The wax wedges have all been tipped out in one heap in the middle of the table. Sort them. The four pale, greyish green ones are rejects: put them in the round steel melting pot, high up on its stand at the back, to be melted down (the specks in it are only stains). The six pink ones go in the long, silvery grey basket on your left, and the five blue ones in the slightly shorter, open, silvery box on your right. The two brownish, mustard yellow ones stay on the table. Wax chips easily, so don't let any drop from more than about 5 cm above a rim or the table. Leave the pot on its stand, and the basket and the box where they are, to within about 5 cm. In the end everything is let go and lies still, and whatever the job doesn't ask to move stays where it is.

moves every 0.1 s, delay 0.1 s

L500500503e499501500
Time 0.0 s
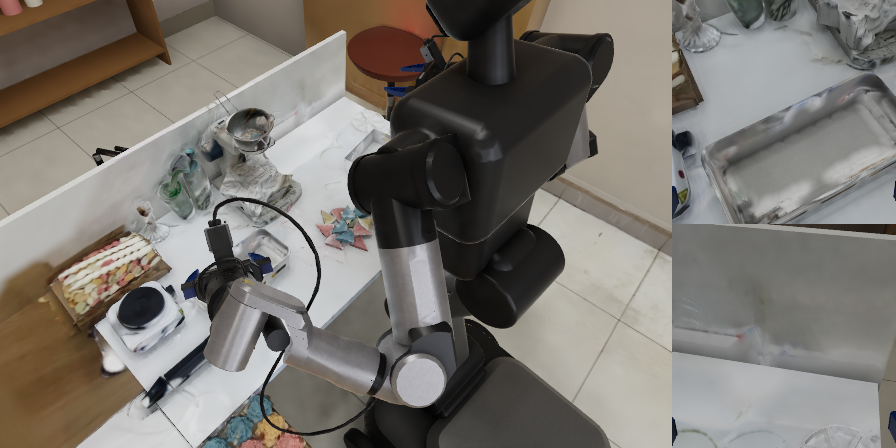C550 R542688541417530548549496587102e630677449 L443690380468558575592501538102e527666318

L501500511501502499500e495502502
L504501523503504497500e490505504
L507501535504506496500e485507506
L510500545504508495500e480508508
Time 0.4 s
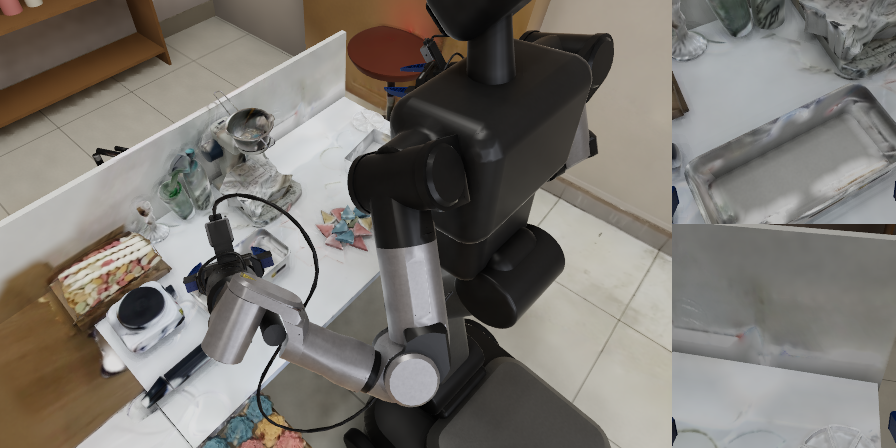C550 R542688541417530548549496587102e630677449 L445691388474556578594496534102e523668320

L514498554505510494500e475509511
L519496560505512493500e471510514
L525495564504513493500e468509517
L531493567503515493500e465508519
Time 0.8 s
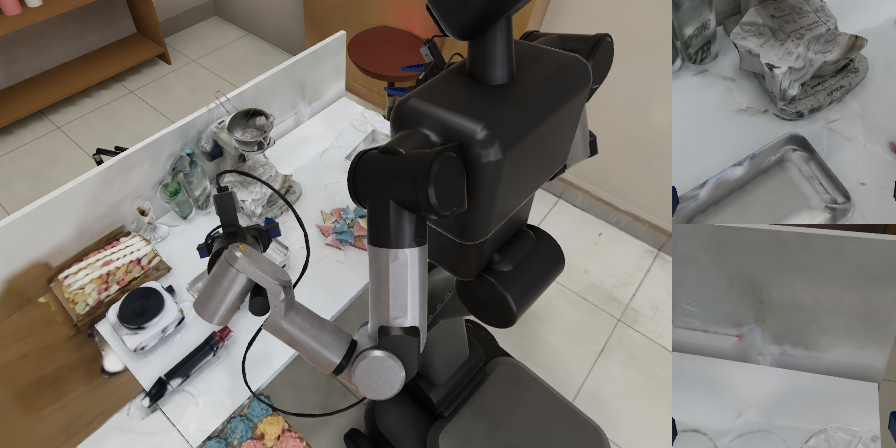C550 R542688541417530548549496587102e630677449 L452690411492553584597483520102e513671325

L537492567501516493500e462506522
L543491565500516494500e461504525
L549491560498517495500e461502527
L553493553496517496500e460498528
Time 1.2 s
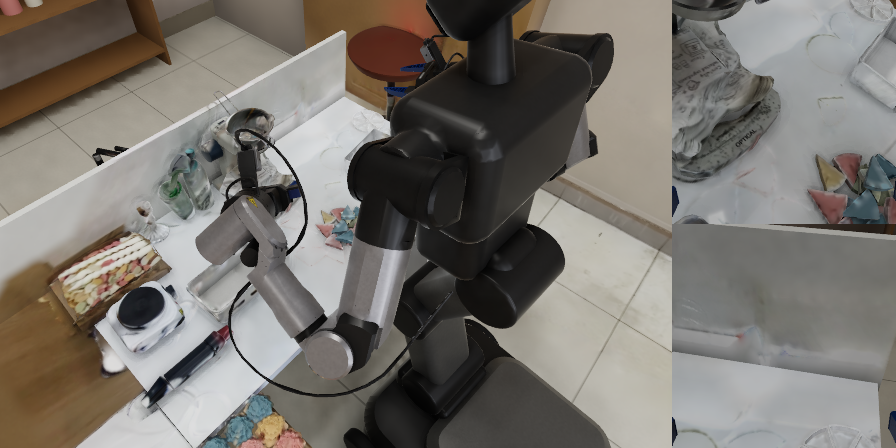C550 R542688541417530548549496587102e630677449 L469688437516553583596473499102e498673334

L554495545494517498500e460494529
L555498537492516499500e461491531
L553501528491515501500e462488531
L550506519489514503500e464484530
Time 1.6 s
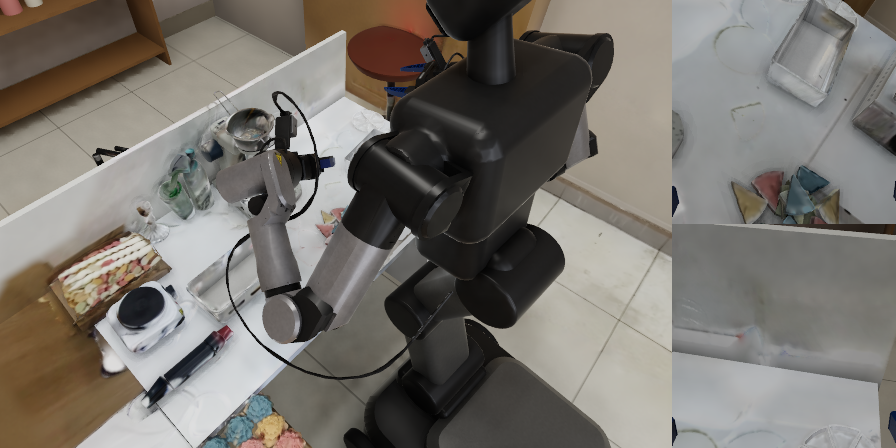C550 R542688541417530548549496587102e630677449 L491687453534561572593468482102e483670346

L545511511488511504500e466481529
L538514503488509506500e469478528
L530517497487508508500e472476526
L521519492487506510500e474474525
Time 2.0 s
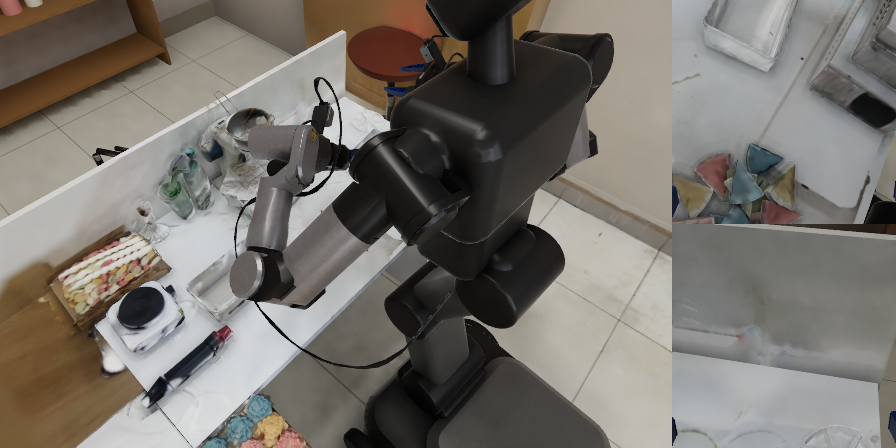C550 R542688541417530548549496587102e630677449 L506693455538575554593470477102e470662357

L512521488488504511500e477472522
L505522484488502511500e480471518
L498521483489500511500e482472516
L492519483491499511500e485472514
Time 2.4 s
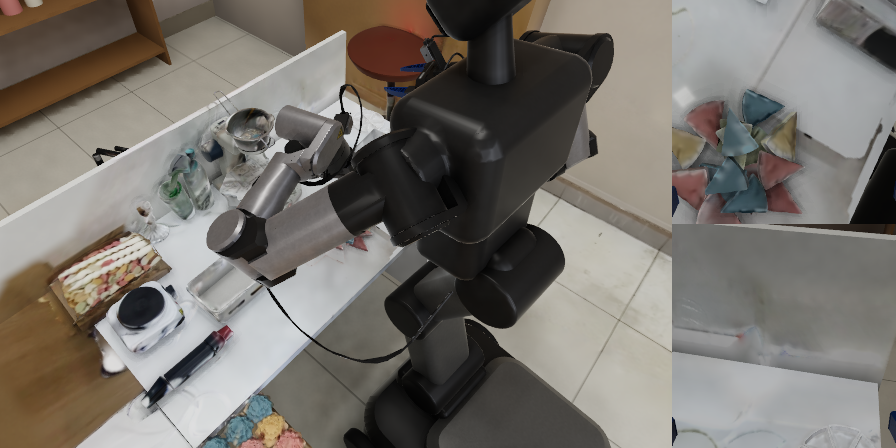C550 R542688541417530548549496587102e630677449 L509702449527588539596480480102e462651365

L487517482491498511500e487473511
L483514483492497511500e490475510
L482511485494497510500e491477508
L482509486495497509500e493480505
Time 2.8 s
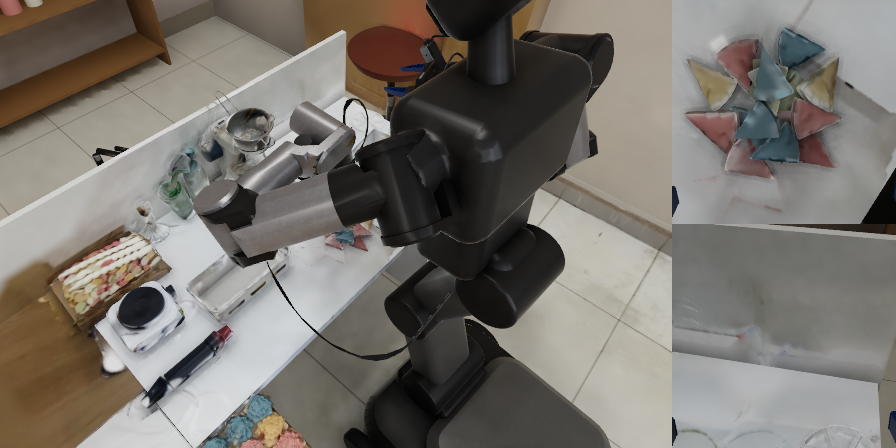C550 R542688541417530548549496587102e630677449 L503708442512595530599492487102e457642370

L484507488496497507500e495483504
L486505490497497506500e496486502
L489504493498497504500e497490501
L494502496e498494501
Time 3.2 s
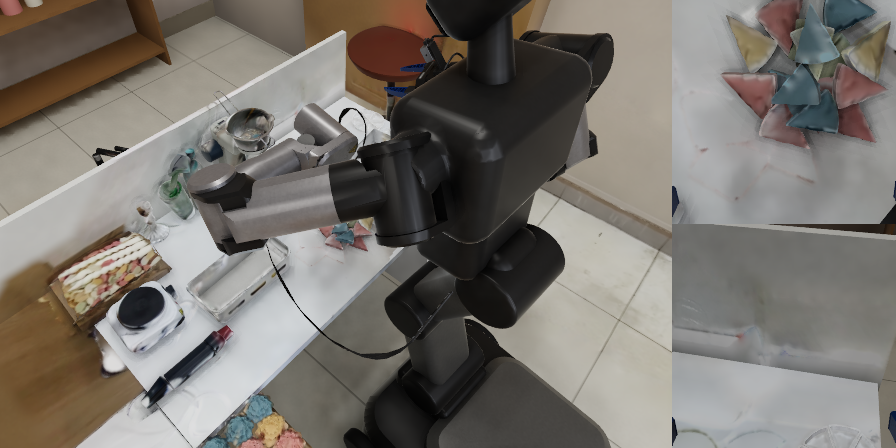C550 R542688541417530548549496587102e630677449 L497711438503597526600499492102e455636371

L497500498e499497500
hold
hold
hold
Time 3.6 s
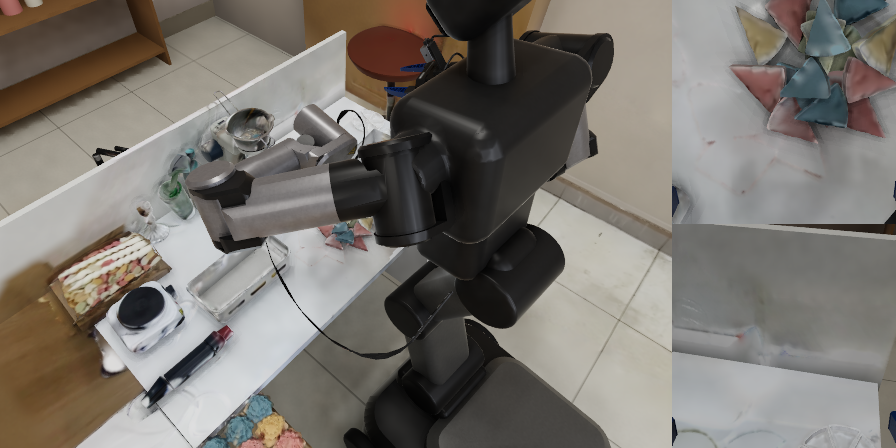C550 R542688541417530548549496587102e630677449 L497711438502597525600500492102e455635373

hold
L502501502499503501500e500500506
L509505507497509500500e501499519
L518509514495517500500e503496534
L522512519493523501500e507492548
L521512521491527502500e512487556
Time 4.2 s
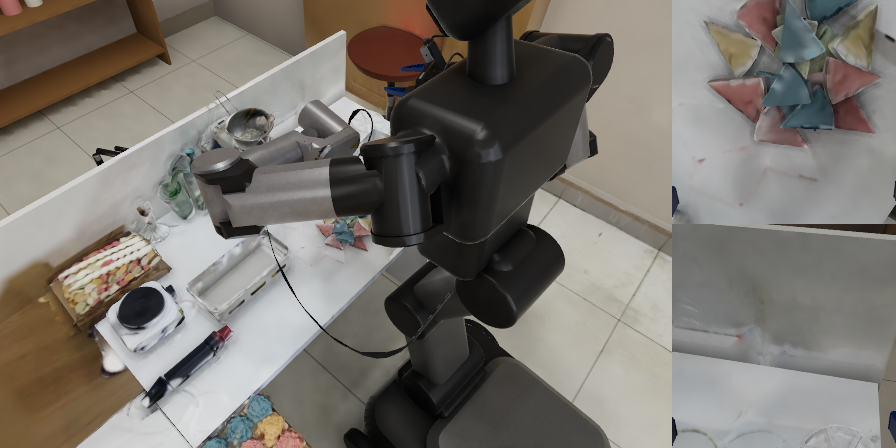C550 R542688541417530548549496587102e630677449 L503714442507598518595499470102e457632383

L517511521491528504500e517481558
L510509522492526506500e521477555
L504507519493523507500e523477547
L499504517496517507500e520480536
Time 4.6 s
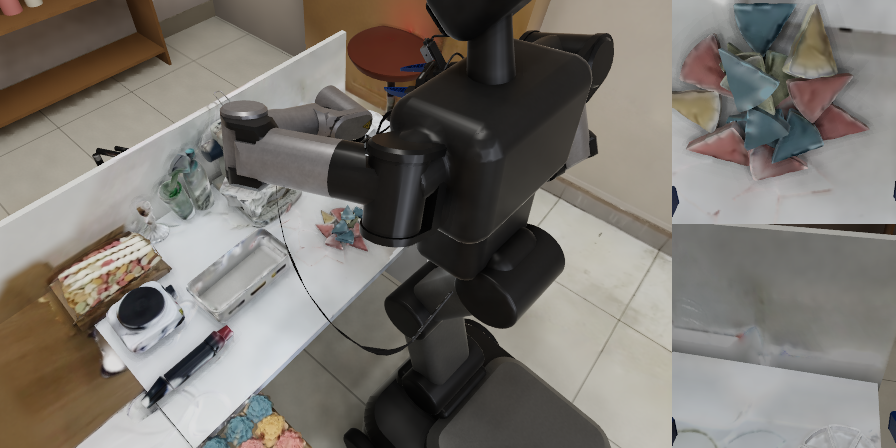C550 R542688541417530548549496587102e630677449 L508718450504600503577499436102e463626402

L497501511498510505500e514487521
L498500504499504503500e506495509
hold
hold
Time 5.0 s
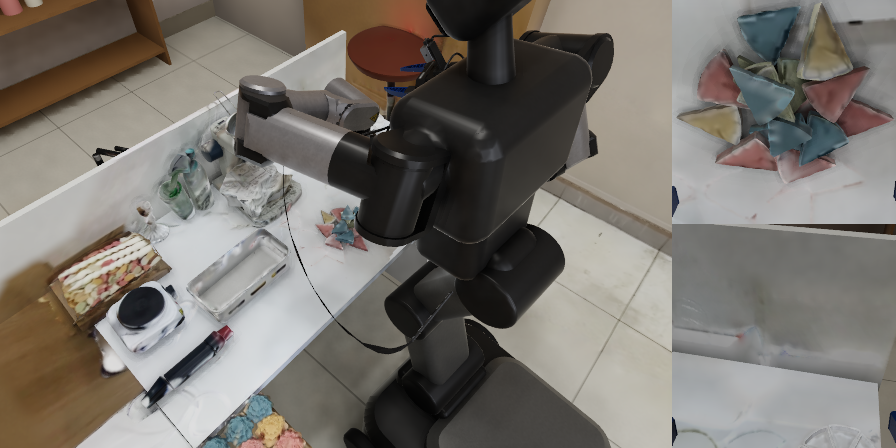C550 R542688541417530548549496587102e630677449 L508718453500600501571501430102e467622410

hold
hold
L500501500500500500460
L500501501500500500460
L500500500500500500466
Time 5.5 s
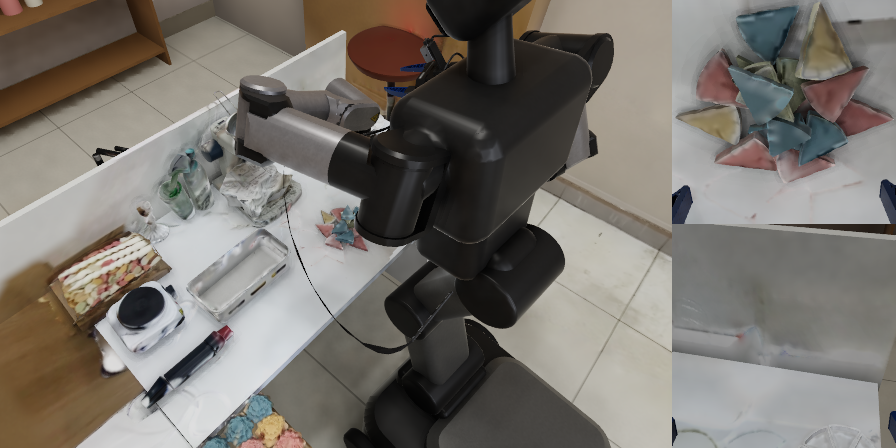C550 R542688541417530548549496587102e630677449 L508718453500600501571501430070e467622410

L500500500500500500486
L500500500500500500495
hold
hold
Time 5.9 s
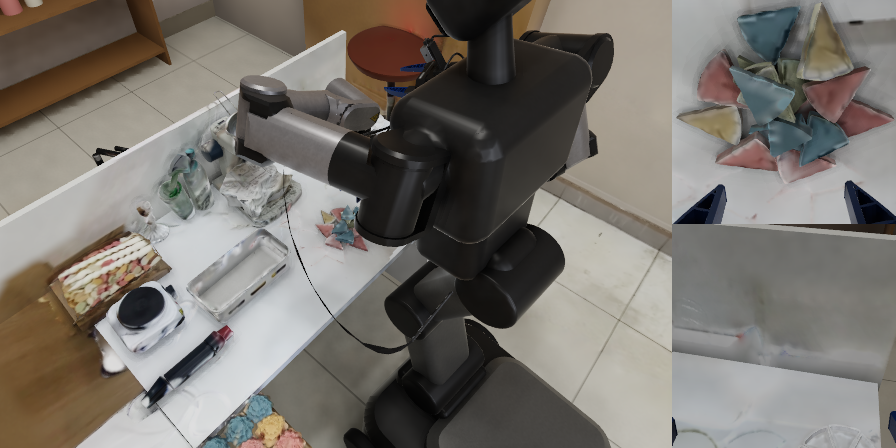C550 R542688541417530548549496587102e630677449 L508718453500600501571501430056e467622409

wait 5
L497503499500505499500
L495506498501511499500
L493509497501514499500
L493510496501517499500
L492511496502518500500
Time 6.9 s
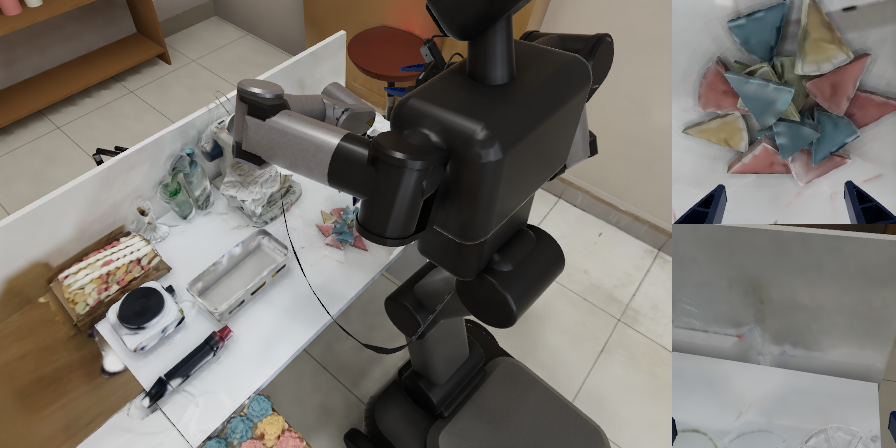C550 R542688541417530548549496587102e630677449 L506721453502600503554501416056e466623408

L491511496502518500500
L492511496502518499500
L491511496502517499500
L491511495502517500500
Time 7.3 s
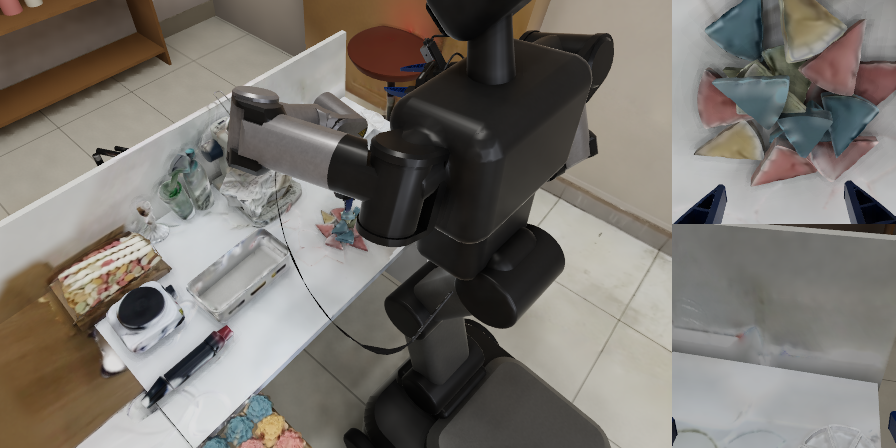C550 R542688541417530548549496587102e630677449 L502725452503600506530504405056e464624404

L492511496502518500500
L493511496502518500500
L492511496502517500500
L490511496502518501500
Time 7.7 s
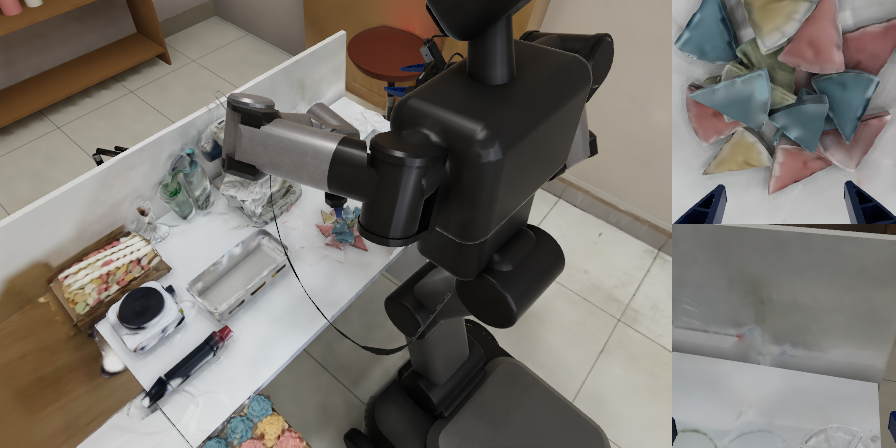C550 R542688541417530548549496587102e630677449 L500730450505600508502508400056e462625401

L490511496502518501500
L491512496502517500500e495512487
L490512497502517500500e495513486
L492512498503516500500
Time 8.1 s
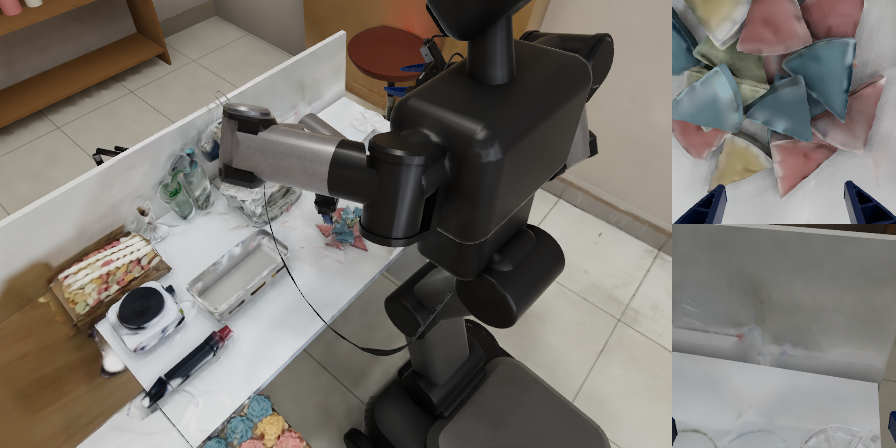C550 R542688541417530548549496587102e630677449 L496734449507599509474511404056e461627398

L494511499504517501500
L494513497502514501500
L495515498501511501500
L496513499501509501500e500515493
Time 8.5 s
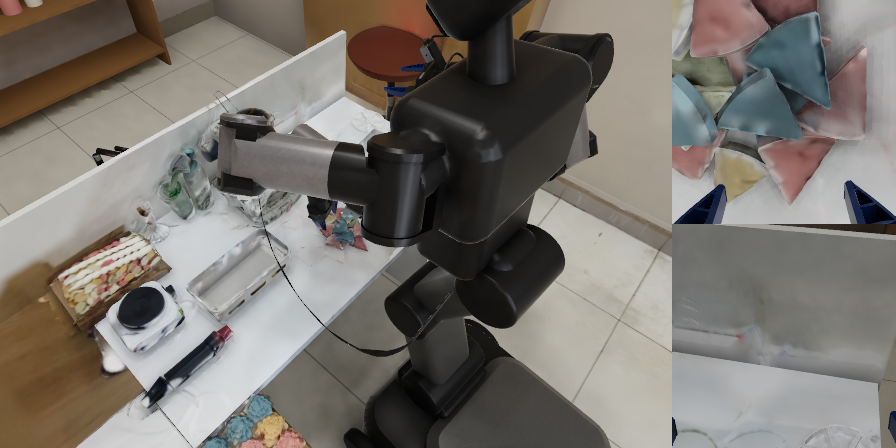C550 R542688541417530548549496587102e630677449 L493739449507599512454514412056e460631395

L500514499501505500500e501519493
L502514502
L501515502
L502515503
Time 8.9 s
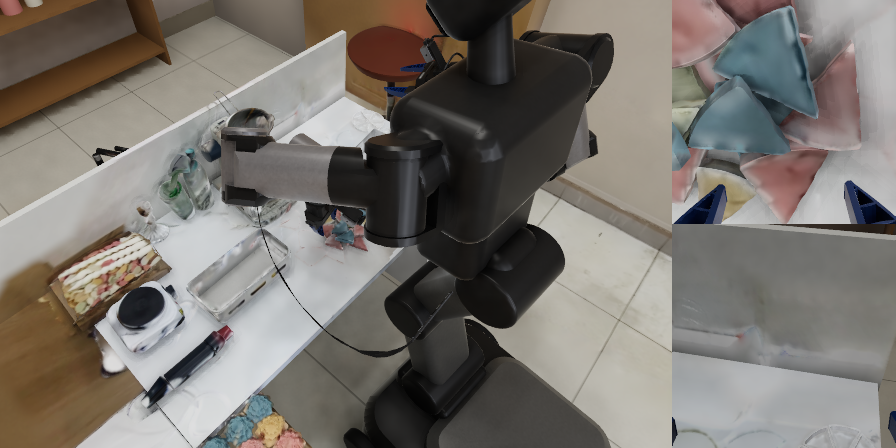C550 R542688541417530548549496587102e630677449 L493744449508599513450515414056e461636394

L501510501
L501510500
L501512501e504515498
L502509500499500500495e503512497
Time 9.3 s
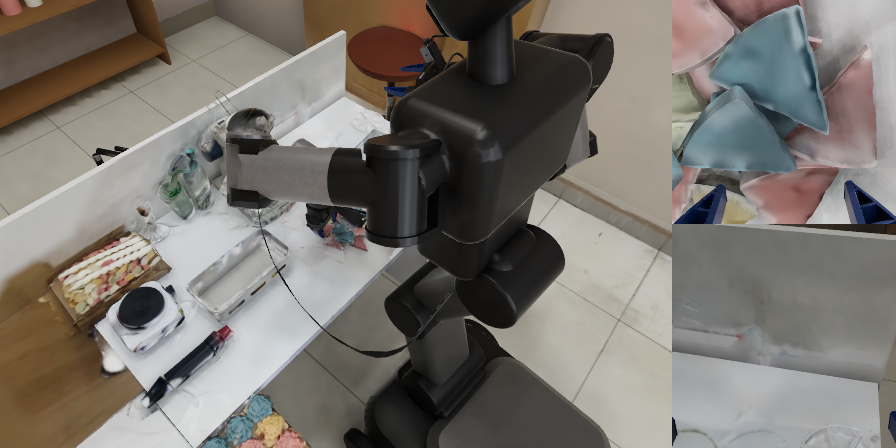C550 R542688541417530548549496587102e630677449 L493749449507599513450515415056e462639395

L502503501500499499495
L501499502500499500494
L500500500500500500494
L500500501500500500494
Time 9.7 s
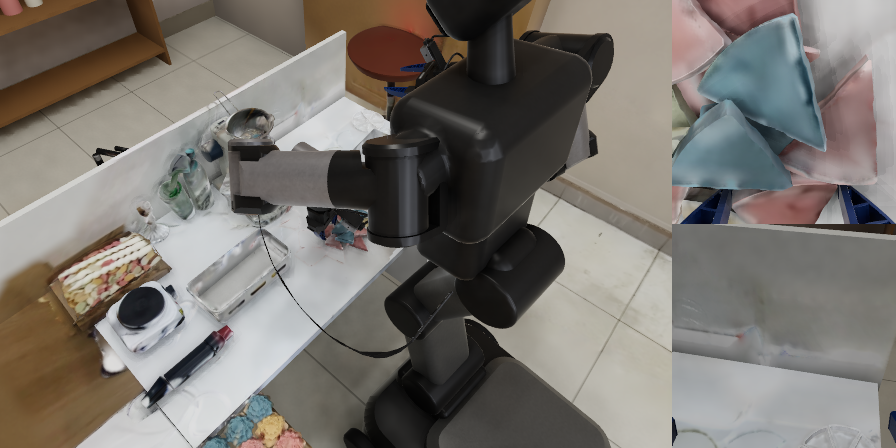C550 R542688541417530548549496587102e630677449 L494750449507599512450514414048e463641395

L501499502500500500494
L500499501500500500494
L500500501500500500494
L500500500500500500494
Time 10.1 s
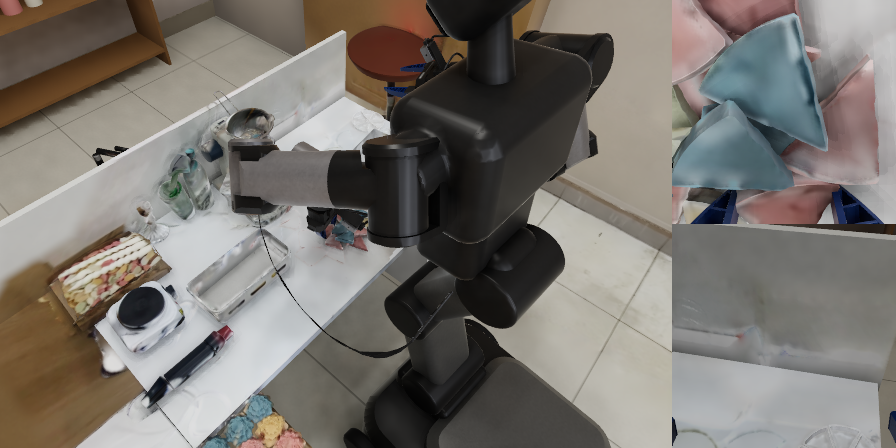C550 R542688541417530548549496587102e630677449 L494750449508599512450514414041e463641395

L500500500500500500494
L500500500500500500495
L500500500500500500495
L500490499500500500507
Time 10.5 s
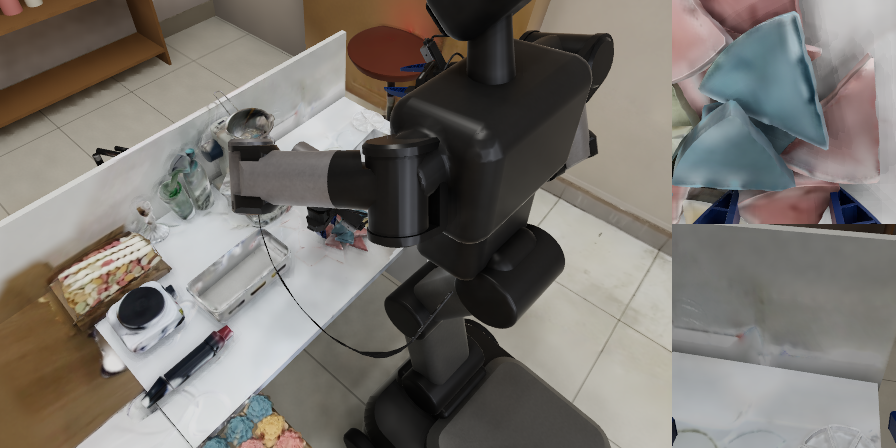C550 R542688541417530548549496587102e630677449 L494750449507599512450514414040e462640395

L499481498
L499466497497500502500
L500456495493500504500
L504453499493500505500
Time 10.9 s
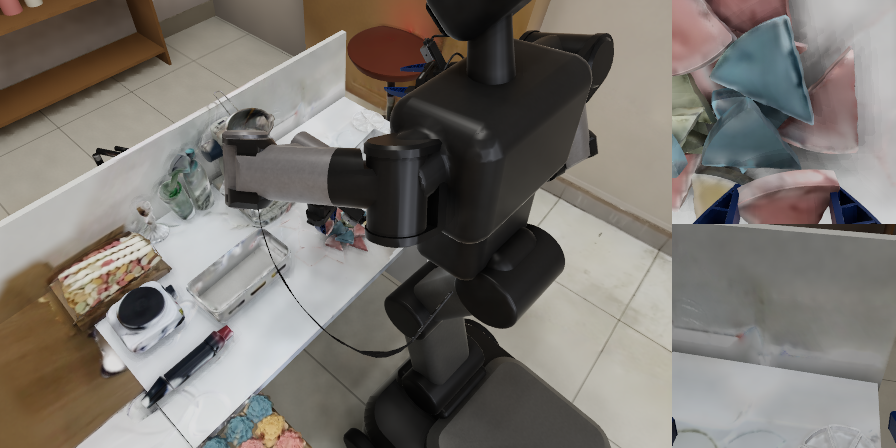C550 R542688541417530548549496587102e630677449 L494738447505600506450508414040e461634396

L504457500493500505500
L503475500496501503500
L502491502
hold
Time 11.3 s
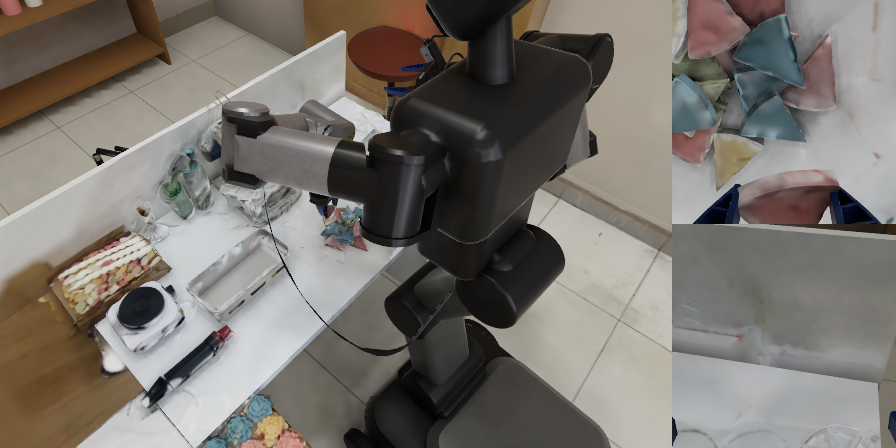C550 R542688541417530548549496587102e630677449 L495727447501600500450500413040e461627399

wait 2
L495501498500497500500e498500496
L481502492499489499500e493499486
L461504483498477498500e487497471
L443505473498466498500e483495459
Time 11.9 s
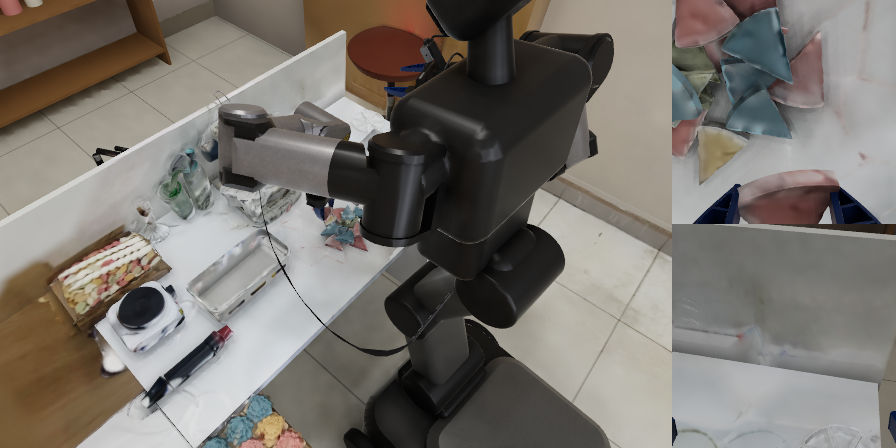C550 R542688541417530548549496587102e630677449 L488728444502600498465499407040e459626393

L431504463498460498500e483492449
L424502453498456499500e486489443
L421500444499453501500e491487440
L424496438499454502500e496485441
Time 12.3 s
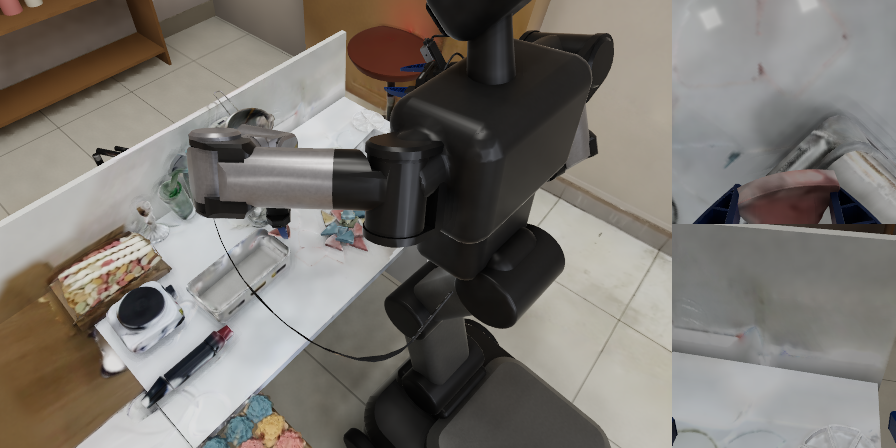C550 R542688541417530548549496587102e630677449 L459728426505600499526498403040e454622373

L431493436500458502500e501484446
L442491441501464503500e504484454
L456491451500472503500e506487466
L474494469500483502500e504492480
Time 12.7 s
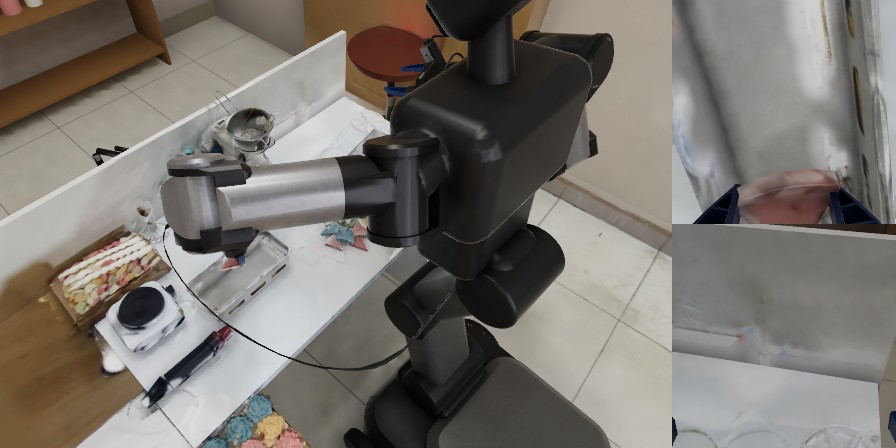C550 R542688541417530548549496587102e630677449 L435725402501600500570499429040e454616355

L489498487500493501500e502497492
L497500497
hold
hold
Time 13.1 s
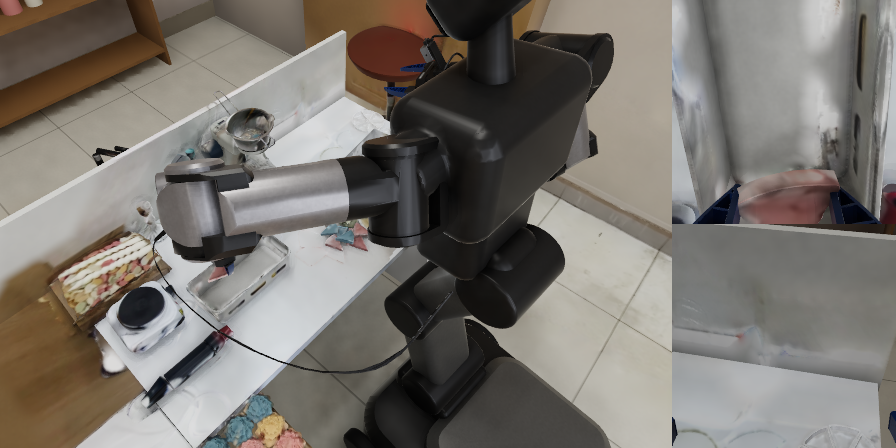C550 R542688541417530548549496587102e630677449 L432724400500600501574500433040e455615352

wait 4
L500506500
L500512500
L501515499
L501513498
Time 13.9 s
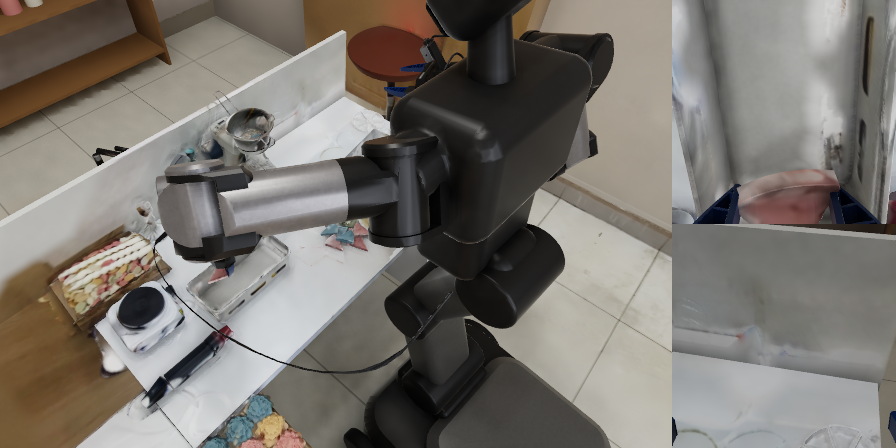C550 R542688541417530548549496587102e630677449 L432728400500600501575501434040e454617353

L501513498
L500514499
L501516498
L501516498
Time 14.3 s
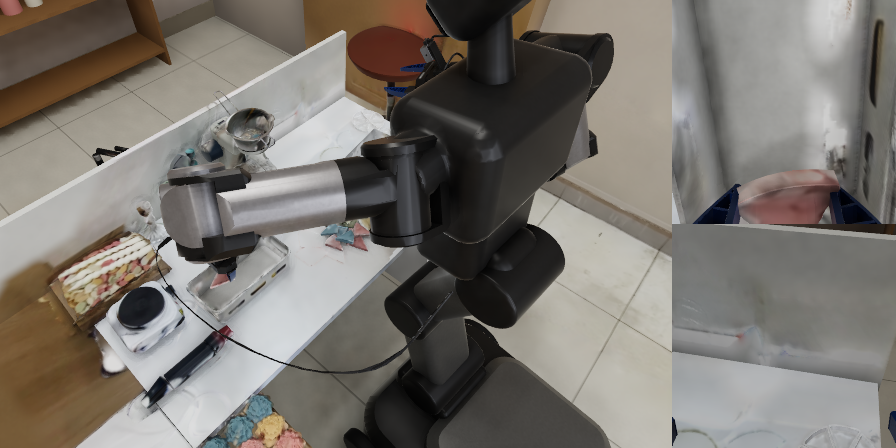C550 R542688541417530548549496587102e630677449 L432733400500600501575501434040e454620355

L501516498
L500516499
L501516499
L501516498
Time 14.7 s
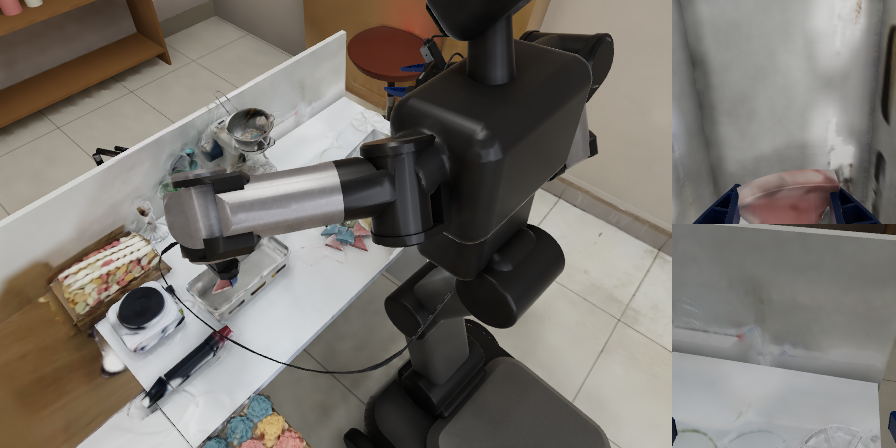C550 R542688541417530548549496587102e630677449 L432739400500600501575501434040e454623357

L501510498
L500504498499501500514
L500501499500501500511
L500500499500500500506
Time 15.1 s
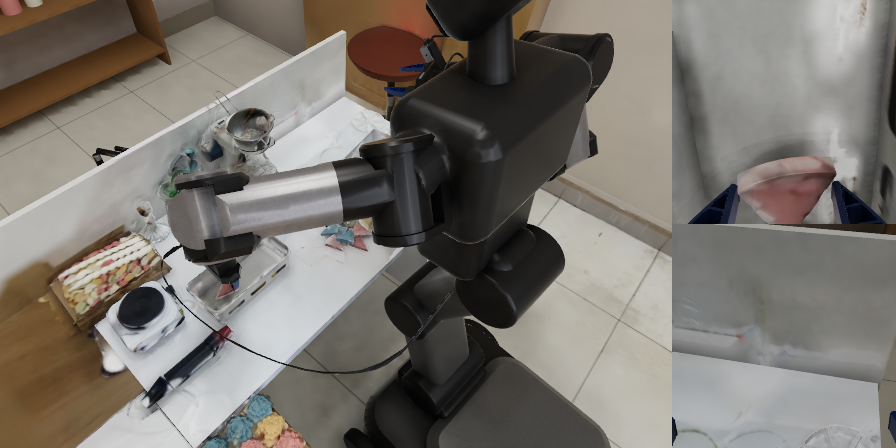C550 R542688541417530548549496587102e630677449 L432741400500600501574500433050e454625358

hold
hold
hold
L500486499
L500472500
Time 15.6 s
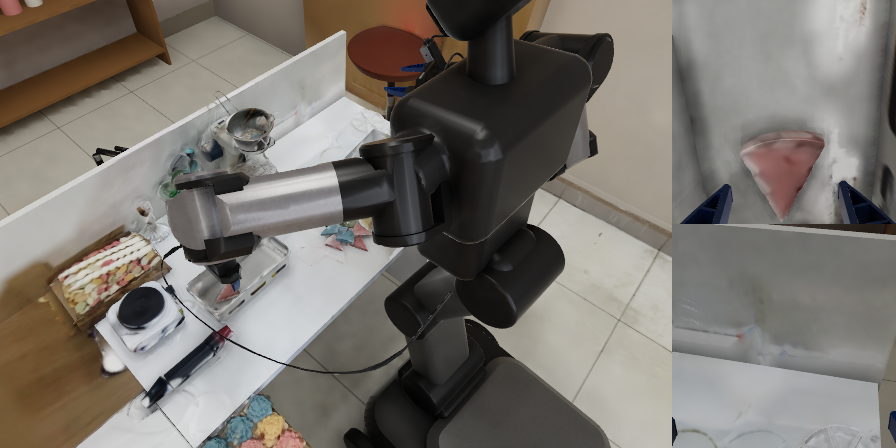C550 R542688541417530548549496587102e630677449 L433740399501600500575499433050e454623356

L499457502
L499450504
L498468505
L498489505
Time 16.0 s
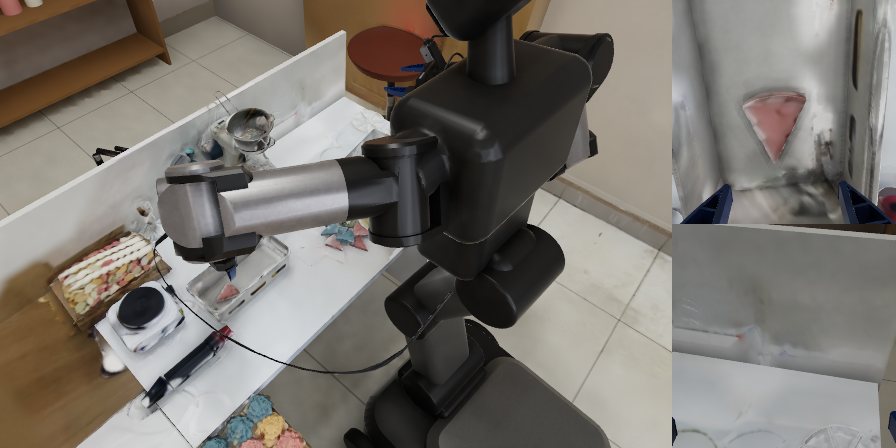C550 R542688541417530548549496587102e630677449 L432724399500600500575500434050e455616352

L501499502
hold
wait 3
R497504492502499495460
R494507485503497490460
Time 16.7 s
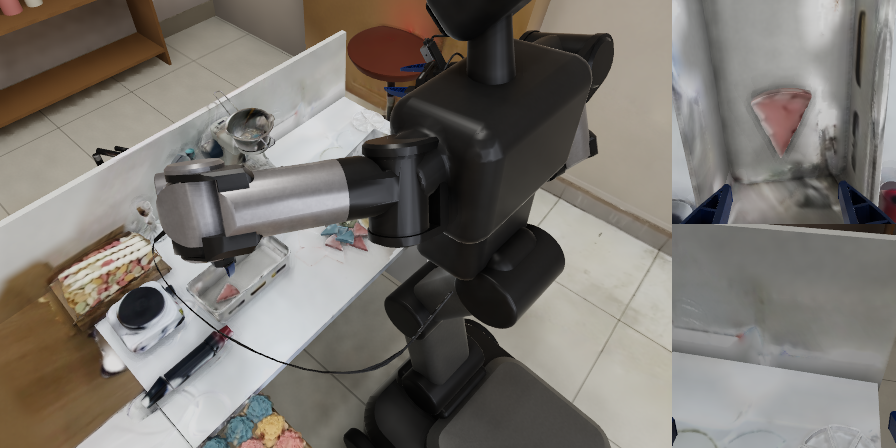C550 R542689540419532549549493587089e630677449 L432724399500600501575500433050e455615352

R489509475504495487460
R488511473505494484475e508496502
R486512470505493484488e508496506
R486512469505492483500
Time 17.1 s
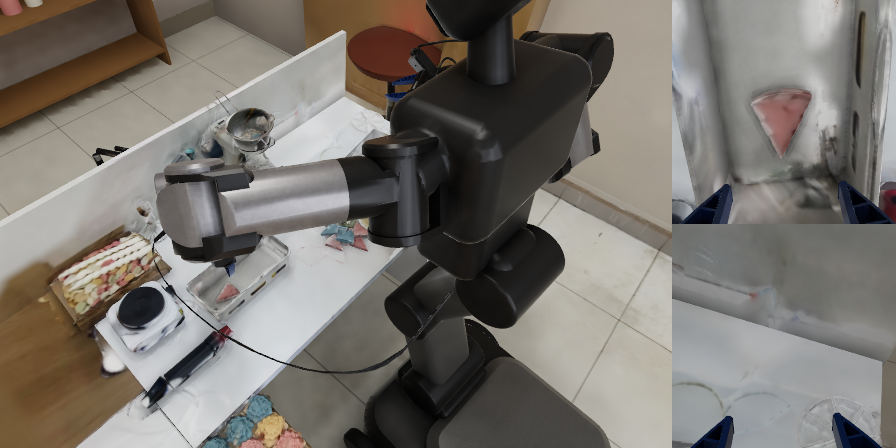C550 R538694531424546546540478589045e630677449 L432724399500600501575500433050e455615352

R486512469504491484500
R485509470504491484500
R486510471504491484500
R484509470504490485500e493500521
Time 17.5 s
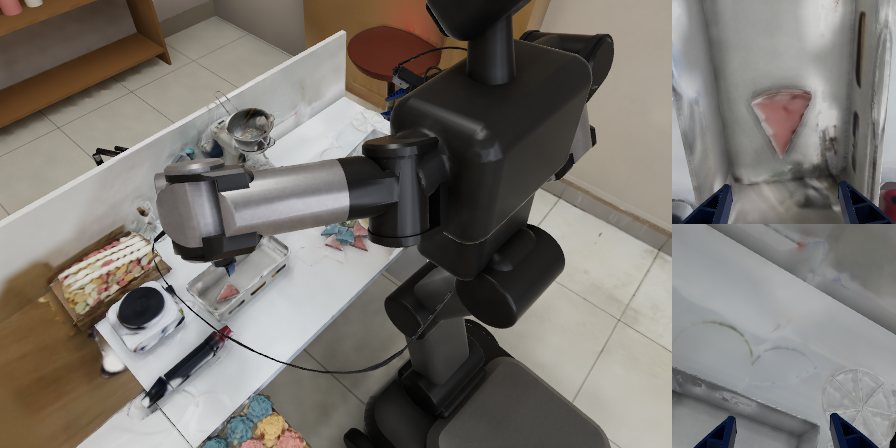C550 R533700519433562540522465591045e629677453 L432724399500600501575500433050e455615352

R485510471504489485500e493498526
R485511470503488485500
R485510471502488485500
R485510471503488485500
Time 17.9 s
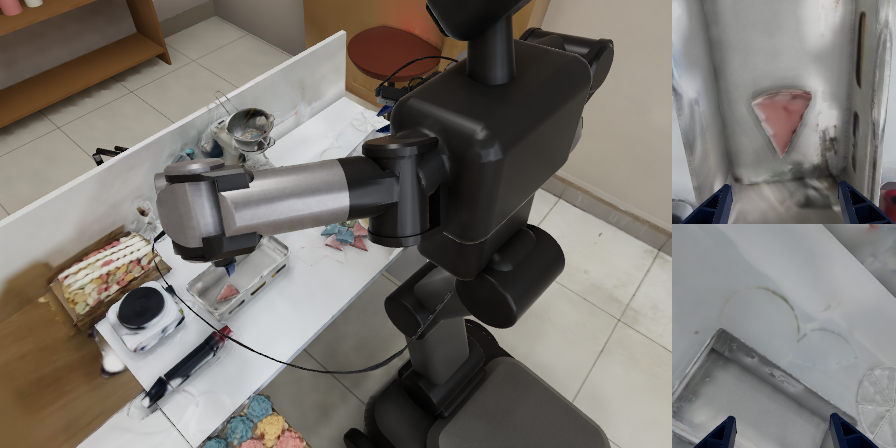C550 R529705507443575533500459591045e624675466 L432724399500600501575500433050e455615352

R485510472503488486500e492469575
R486511471502487486500e489441605
R491512478504484483500
R489511478504484484500
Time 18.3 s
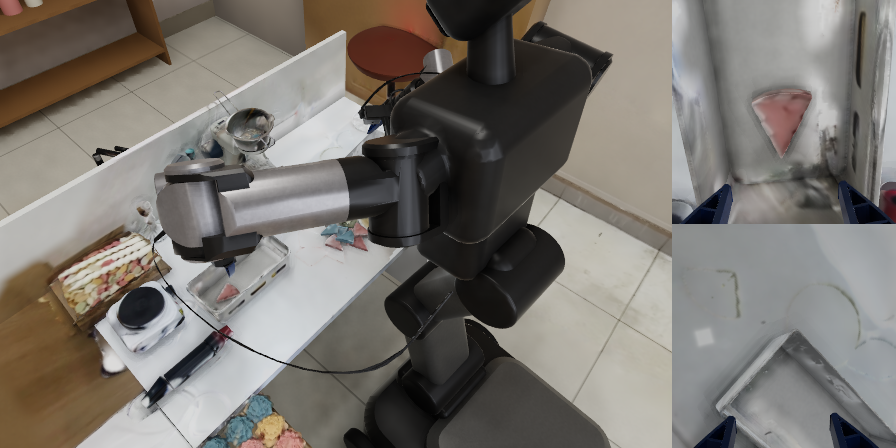C550 R524710494454585525476461589045e615663490 L432724399500600501575500433050e455615352

R488510477503486486500e447455542
R488510477502486486500
R487510477501485487500
R486510475500485487500
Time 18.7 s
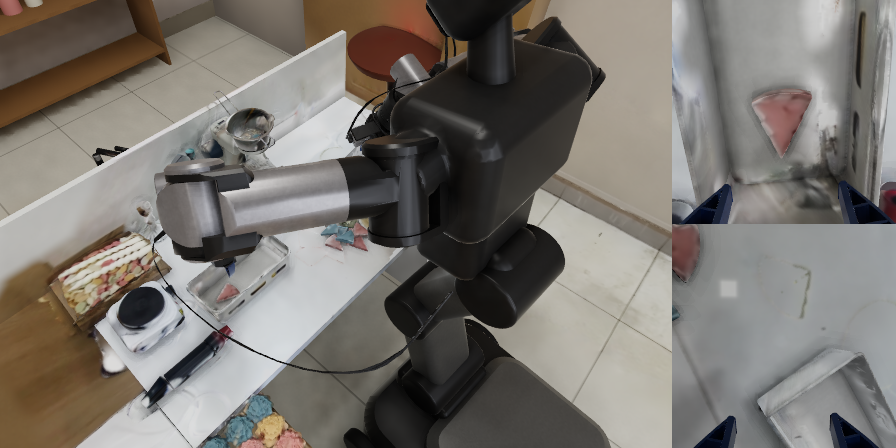C550 R520715484468593518451468581045e595648504 L432724399500600501575500433050e455615352

R487511474499486488500e454484499
R486510474498486488500
R486511474497485488500
R487510476497487490500
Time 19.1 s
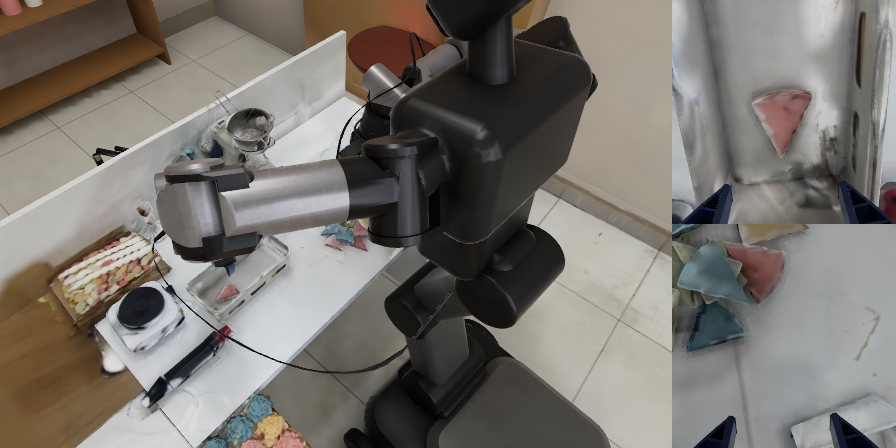C550 R515720472483598509430482569045e579643503 L432724399500600501575500433050e455615352

R492507485499493494500e473484495
R494506487499494495500e475480497
R493505490499492494500
R493505488498492495500
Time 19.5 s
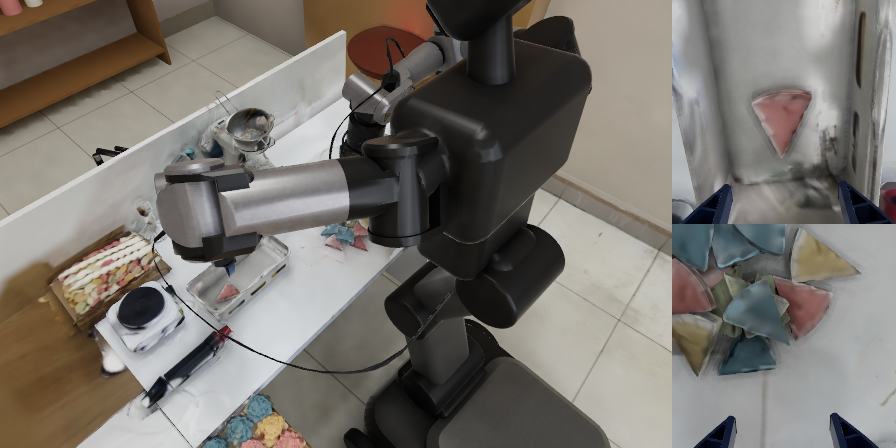C550 R513723466492600505421491561045e568640500 L432724399500600501575500433050e455615352

R494504490498494496500
R497503494499497497500e485484497
R497502495499498498500e485479498
R497502498501497498500
